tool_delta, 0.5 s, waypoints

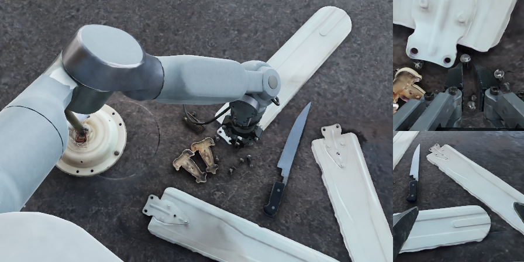R 256 964 31, 36 60 72, 89 3 -46, 101. L 101 1158 395, -4 100 -8, 93 0 -38, 11. Camera 1172, 0 94 35, 100 0 0

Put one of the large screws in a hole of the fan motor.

L499499502500500500489
